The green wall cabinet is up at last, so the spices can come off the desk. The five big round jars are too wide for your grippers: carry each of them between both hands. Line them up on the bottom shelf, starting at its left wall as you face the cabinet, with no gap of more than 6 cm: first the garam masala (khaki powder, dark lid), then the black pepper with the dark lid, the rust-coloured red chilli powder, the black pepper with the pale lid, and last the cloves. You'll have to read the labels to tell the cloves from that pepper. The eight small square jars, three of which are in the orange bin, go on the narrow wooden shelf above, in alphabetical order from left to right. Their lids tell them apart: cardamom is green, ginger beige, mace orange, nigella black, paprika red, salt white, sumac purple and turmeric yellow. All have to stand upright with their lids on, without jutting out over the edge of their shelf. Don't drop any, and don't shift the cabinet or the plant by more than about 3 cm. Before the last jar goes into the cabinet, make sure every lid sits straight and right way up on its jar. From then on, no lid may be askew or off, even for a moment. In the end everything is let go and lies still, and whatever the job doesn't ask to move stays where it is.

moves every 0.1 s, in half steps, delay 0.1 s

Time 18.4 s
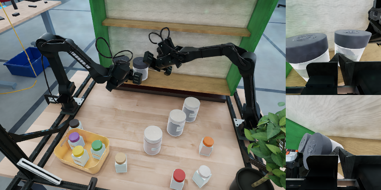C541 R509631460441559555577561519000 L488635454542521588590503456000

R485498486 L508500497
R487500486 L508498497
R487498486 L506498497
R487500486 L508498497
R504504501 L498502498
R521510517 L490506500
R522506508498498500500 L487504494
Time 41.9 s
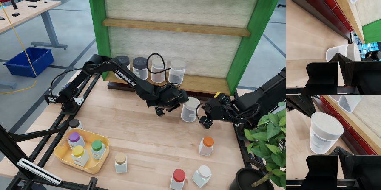C541 R578660405461549578566455561000 L551661409571557540566425490000

R488522502 L512520500
R482508501 L516506497
R480500500 L518492497
R481494495 L517484495
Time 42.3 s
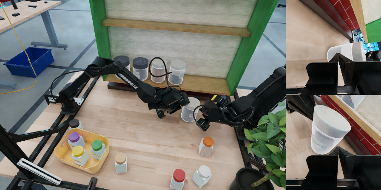C541 R576663405461549578565455561000 L554664408571557540566425490000

R481492495 L515484495
R485492497 L511488496
R489494496 L508490497
R489494496 L507490495
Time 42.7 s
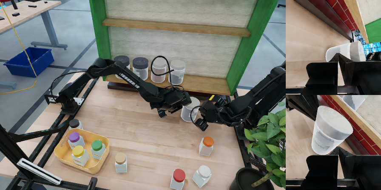C541 R575663406463549579564452560000 L554664409569559542568428489000

R489494496 L507492495
R489494496 L507490495
R489494496 L507490495
R489494496 L507490495
R489494496 L507490495
R489490496 L507486495
R489488496 L507480495
R491476497 L507470495497500494500
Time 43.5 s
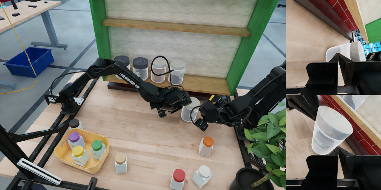C541 R575663406463549579564452560000 L554664409569559542568428489000

R491466497 L506462497499498492500
R491448497498502502500 L504446497498494486500
R493436497498502500500 L501436496497490480500
R493444497 L502444498495492481500
